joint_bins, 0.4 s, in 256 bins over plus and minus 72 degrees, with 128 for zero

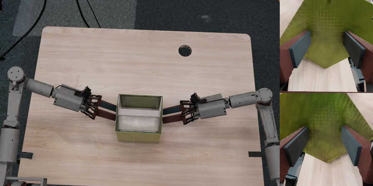R joints 129 -76 -108 -51 99 95 -51, 469 -83 84, -17 96 -22, 74 -2 -68, 50. L joints -109 -97 88 -79 -72 104 41, 471 83 88, -22 -95 -22, -74 1 67, 51. Camera 64 -17 1205, 39 2 -92, 4 -100 0

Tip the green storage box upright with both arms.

127 131 129 115 125 122 112 163 131 129 132 113 130 122 142 162
